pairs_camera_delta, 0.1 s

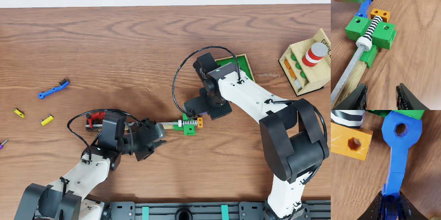R 155 -3 912, 6 30 95, -35 -88 30, 14. L -15 85 860, 78 -9 62, 37 87 -33, 25. Camera 905, -4 -33 -94

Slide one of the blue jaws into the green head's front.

R: position x=-10 y=+7 z=-1 rotation rx=-0.3 ry=-1.2 rz=-0.1 grip=-14 | L: position x=+0 y=+0 z=+0 rotation rx=-0.1 ry=+0.1 rz=+0.0 grip=+1
